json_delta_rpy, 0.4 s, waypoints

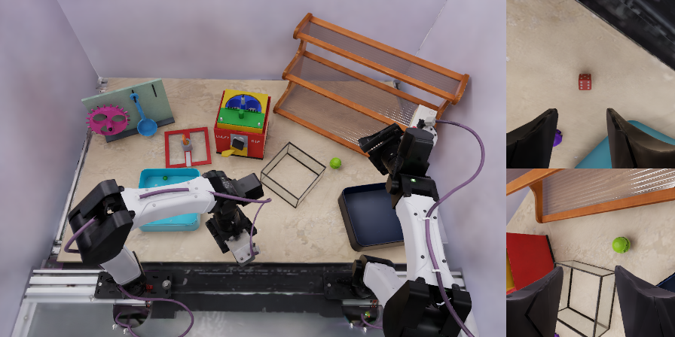R 328 -325 216, 86 -5 -51, -40 -68 -61, 52. L 137 54 71, -22 -15 -97, -54 84 -1, 49. Camera -155 3 963, 48 -2 -88, 0 -100 2

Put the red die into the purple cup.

{"right": {"position": {"x": 0.0, "y": -0.1, "z": -0.1}, "grip": 0.59}, "left": {"position": {"x": -7.4, "y": 0.7, "z": -32.3}, "rotation": {"roll": 0.2, "pitch": -0.4, "yaw": 0.0}, "grip": 0.38}}
